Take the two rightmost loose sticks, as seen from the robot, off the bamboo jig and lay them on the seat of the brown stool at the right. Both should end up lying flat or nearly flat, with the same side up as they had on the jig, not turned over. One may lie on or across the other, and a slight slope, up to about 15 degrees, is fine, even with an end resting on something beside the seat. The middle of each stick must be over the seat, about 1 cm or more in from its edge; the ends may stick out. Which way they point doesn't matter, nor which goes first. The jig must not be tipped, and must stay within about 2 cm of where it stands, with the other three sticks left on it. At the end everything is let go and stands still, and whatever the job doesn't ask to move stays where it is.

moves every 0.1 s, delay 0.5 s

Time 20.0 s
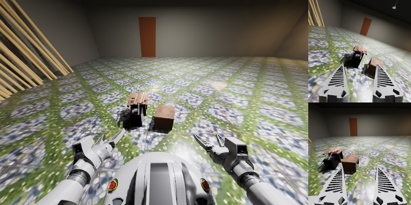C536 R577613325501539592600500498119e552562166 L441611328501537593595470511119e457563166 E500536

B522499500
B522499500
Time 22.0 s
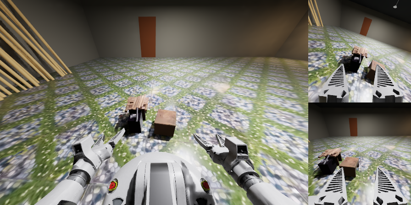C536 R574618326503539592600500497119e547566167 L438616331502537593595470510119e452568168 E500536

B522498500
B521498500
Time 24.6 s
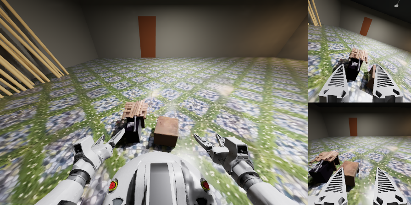C536 R575614326503539592600500497119e548563167 L439612331502537593595470510119e453565169 E500536

B522498500
B522498500
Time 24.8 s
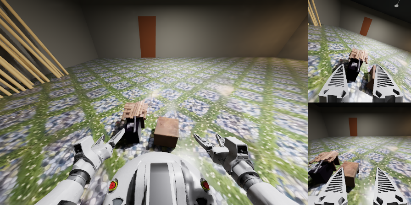C537 R577616327501539592600500499119e552564168 L441614330500537593595470512119e458566167 E500536

B521498500
B521498500
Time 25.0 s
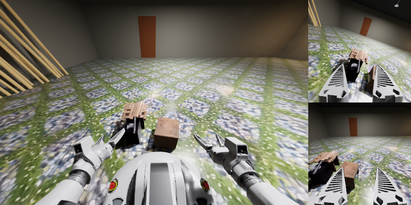C536 R576612329501539592600500499119e552560170 L440610331500537593594470512119e458562169 E500536

B521498500
B521498500
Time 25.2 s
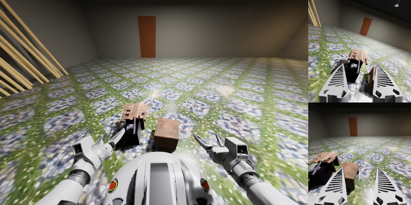C537 R574617328501539592600500499119e549566169 L438615331500537593595470512119e455568169 E500536

B522498500
B522499500
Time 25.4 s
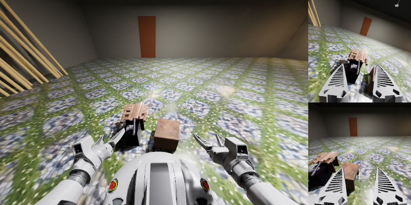C536 R577617327501539592600500499119e552566168 L441615331500537593595470512119e458568168 E500536

B522499500
B522499500
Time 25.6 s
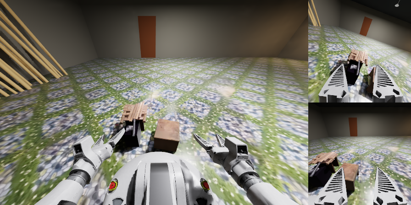C536 R575616325502539592600500498119e549565166 L439614329501537593595470511119e454567167 E500536

B522498500
B522498500
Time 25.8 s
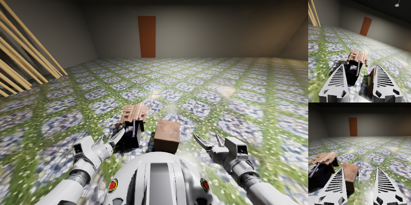C536 R575614328501539592600500499119e551563168 L438612330500537593594470512119e456565168 E500536

B521498500
B521498500
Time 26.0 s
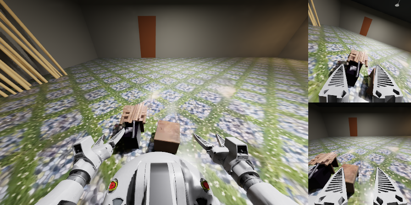C536 R578616331501539592600500499119e553565172 L442614334500537593595470512119e459567172 E500536

B521498500
B521498500
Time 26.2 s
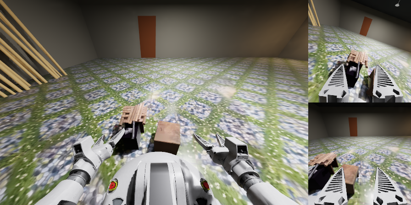C535 R576614330500539592600500500119e553563171 L440612332499537593594470513119e458565170 E500536

B522498500
B517499500
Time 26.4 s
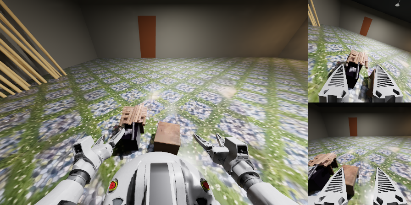C536 R575615327500539592600500500119e552564168 L439613329499537593594470513119e458565167 E500536

B512499500
B507499500
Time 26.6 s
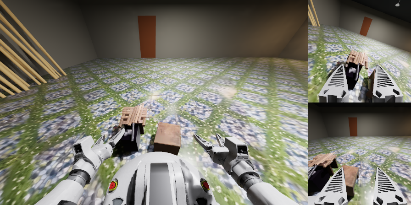C536 R574616327501539592600500499119e550565168 L438614329500537593594470512119e456567167 E500536

hold
hold
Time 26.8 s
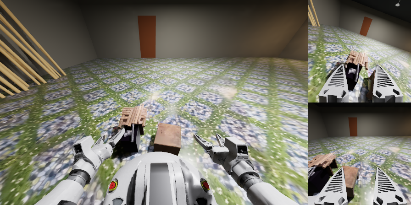C536 R578617324501539592600500498119e552565165 L442615328501537593595470511119e458567166 E500536

hold
hold
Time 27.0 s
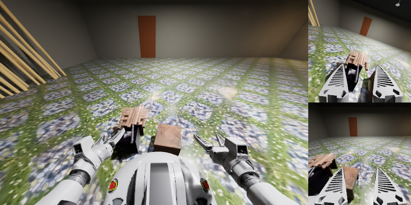C536 R572616327501539592600500499119e548565167 L436614329500537593594470512119e454567167 E500536

L499504508499501501460
L498508516497501501460
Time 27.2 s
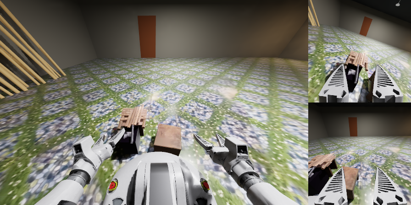C536 R572616326501539592600500499119e548565167 L436614328500537593594470512119e454567166 E500536

L498515531495502502460e466550533
L498518543494503504468e457563551
L498522554492505506478
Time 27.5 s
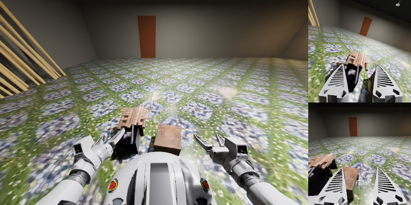C536 R572616326501539592600500499119e548565167 L436614328500537593594470512119e454568166 E500536

L497522560492505505500
L496520563492505505500
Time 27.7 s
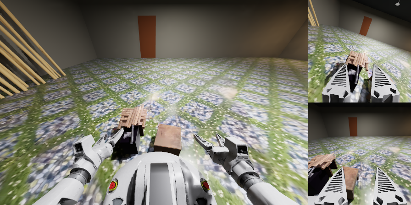C536 R572616326501539592600500499119e548565167 L435616331500539592595471512075e451573169 E500536

L494521563492505505500
L493521563492505506500e469520590
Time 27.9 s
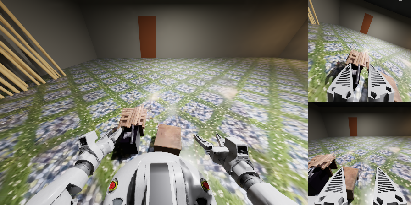C536 R572616326501539592600500499119e548565167 L435620338500543590596473512047e444584179 E500536

L493522562492504506500
L492522561492504506500
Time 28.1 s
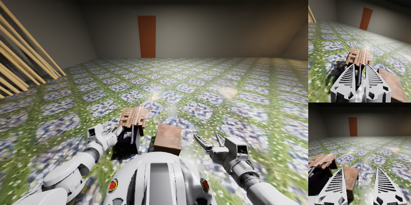C536 R572616326501539592600500499119e548565167 L434626349502549587597477511041e438597195 E500536

L491522561491504506500
L489522561491504506500
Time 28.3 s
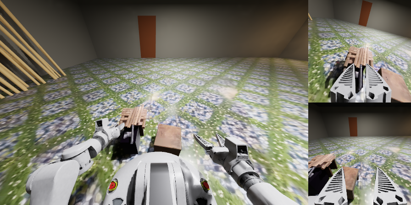C536 R572616326501539592600500499119e548565167 L433631361503555584598481509042e433604213 E500536

L488521561491504506500
L488520558492503506500
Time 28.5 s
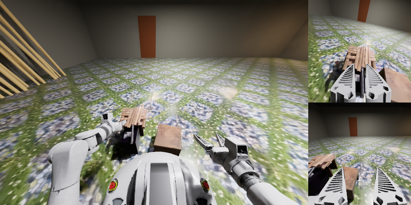C536 R572616326501539592600500499119e548565167 L433636373504560580599485506042e427607229 E500536

L488516557493503506500
L490513548494503504500e484461555
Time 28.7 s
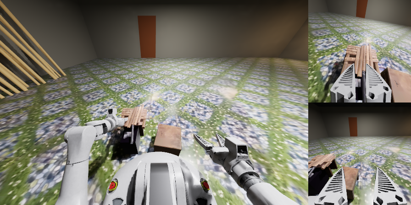C536 R572616326501539592600500499119e548565167 L432642385505565576599489504042e423606245 E500536

L488508542495502503500e488461547
L484505531497500504500
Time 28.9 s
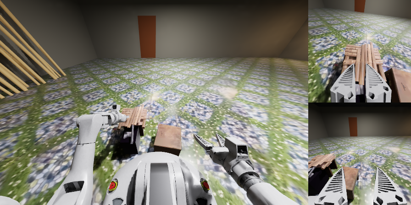C536 R572616326501539592600500499119e548565167 L431648396505571571600492501042e419602260 E500536

L491502523498500503500
L495501511
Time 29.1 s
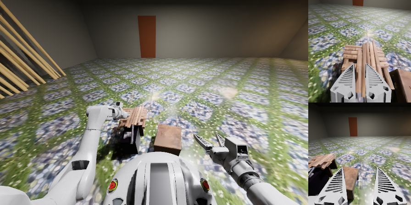C536 R572616326501539592600500499119e548565167 L430653407504575566600496498042e417595272 E500536

L496498505
L497499501
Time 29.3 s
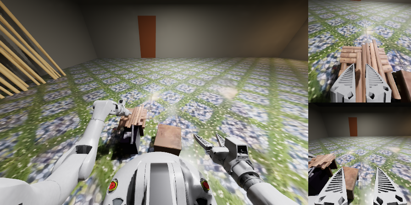C536 R572616326501539592600500499119e548565167 L429656415504578563600498496042e415588282 E500536

L498500500
L498501500
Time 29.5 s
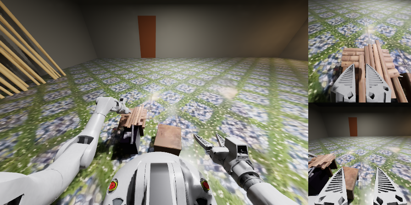C536 R572616326501539592600500499119e548565167 L428657419503579562600500496042e414584287 E500536

L498501500
hold
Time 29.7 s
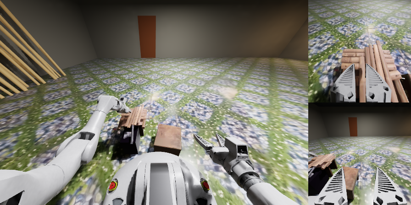C536 R572616326501539592600500499119e548565167 L427656420502579562600500496042e415583289 E500536

hold
hold
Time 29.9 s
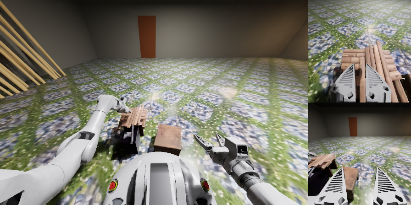C536 R572616326501539592600500499119e548565167 L427656420502579562600500496042e415583289 E500536

L498502501
L498503503
L497504504
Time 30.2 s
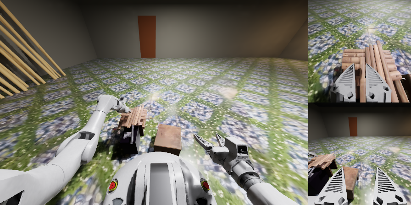C536 R572616326501539592600500499119e548565167 L427656420502579562600500496042e415583289 E500536

L498503503
L498503503
L498503503
L498503503
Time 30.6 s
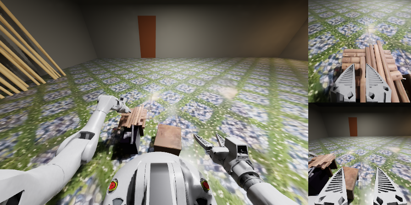C536 R572616326501539592600500499119e548565167 L427657421502579561600501496042e415582289 E500536

L498502503
L498503503
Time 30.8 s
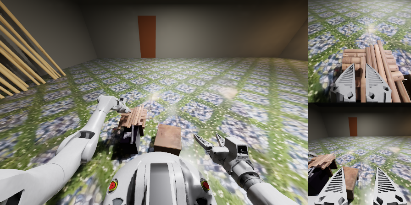C536 R572616326501539592600500499119e548565167 L426658421502579562600500496042e415582290 E500536

L498504503
L498504503e495495502
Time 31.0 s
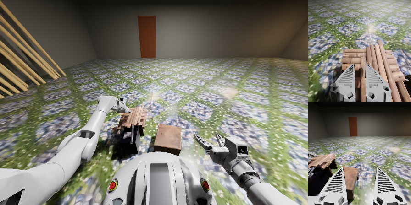C536 R572616326501539592600500499119e548565167 L426658422502579562600500496042e414581290 E500536

L498502503e495495501
L493502503
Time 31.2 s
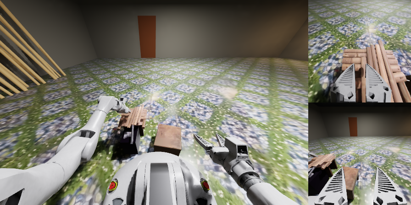C536 R572616326501539592600500499119e548565167 L426659422502579561600500496042e414581291 E500536

L497503503
L499505503
